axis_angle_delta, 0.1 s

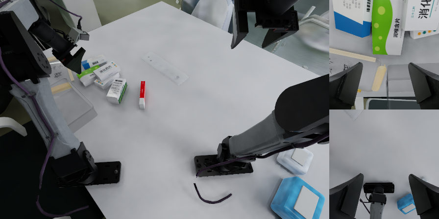R 271 -273 319, 46 -1 -89, -2 -100 0, 87. L 451 359 98, 23 -27 -94, -76 -65 0, 87. Camera -83 -2 552, 52 -6 -85, -7 -100 3

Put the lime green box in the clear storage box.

left position: 0.4 -0.2 -1.5; rotation: -0.62 -0.20 -0.76 2.9
